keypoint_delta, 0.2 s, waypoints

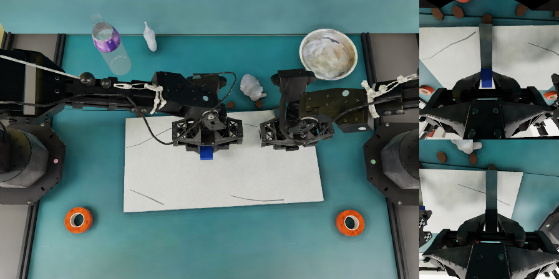R 180 724 215, 4 100 1, 99 -5 10, 25. L -15 736 207, -3 99 -11, 100 3 4, 27. Camera 792, -1 96 29, 100 1 0

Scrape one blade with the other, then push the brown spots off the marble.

R500480520529499503479501497 L500470518473499499527501501
